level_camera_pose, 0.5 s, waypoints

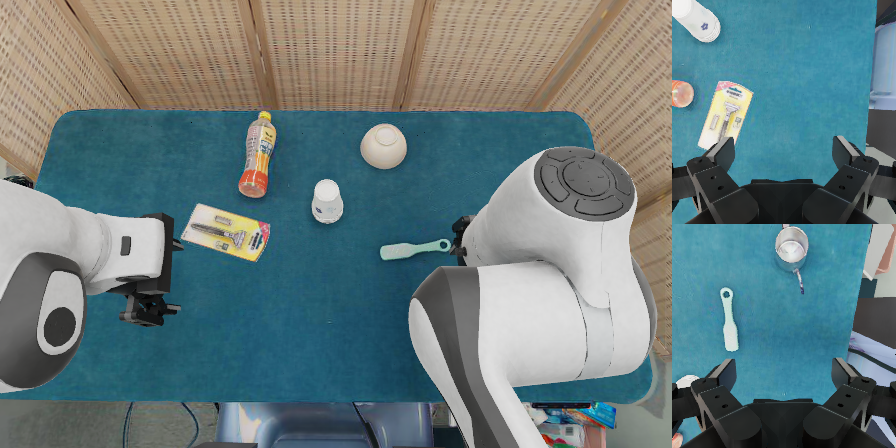R 192 589 143, 3 100 1, 11 1 -99, 85. L -244 601 151, 19 98 9, 6 8 -99, 85. Camera 889, 0 93 37, 100 0 0
R548647286503600501511501401085 L439650288519598509506508401085

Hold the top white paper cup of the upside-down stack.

R517664323501600499540498408085 L456681311561572532536511408085
